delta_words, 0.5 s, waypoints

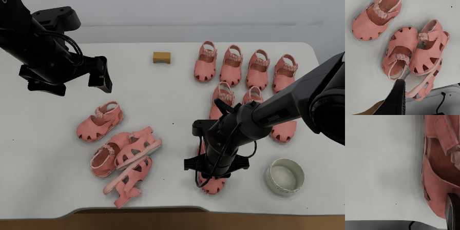R 99 653 224, 0 100 0, 100 0 2, 15. L -168 411 310, 23 95 18, 97 -22 -9, 92. Camera 712, 0 86 52, 100 0 0

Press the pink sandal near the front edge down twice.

R right 1 down 17 away 3 tipaway 0 close 1 L open 1
